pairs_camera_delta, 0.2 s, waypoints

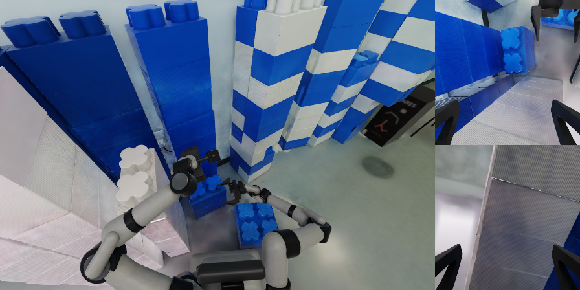R 18 257 896, -94 15 -30, -27 -86 43, 90. L -82 93 715, 16 25 96, 30 91 -29, 90. Camera 1546, -3 -67 -75

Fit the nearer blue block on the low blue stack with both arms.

R: position x=+17 y=+17 z=+18 rotation rx=+0.8 ry=+1.2 rz=+0.5 | L: position x=+26 y=+3 z=+16 rotation rx=-2.3 ry=+0.5 rz=+3.6 grip=-1
